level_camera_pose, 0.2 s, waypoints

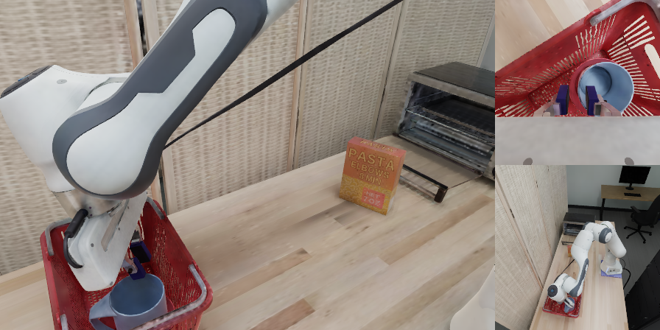R -162 426 418, 30 95 1, -1 1 -100, 21. Camera 560, 0 51 86, 100 -1 0
R459607354530595501499501400021

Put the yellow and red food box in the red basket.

R461590355531595500500500400022
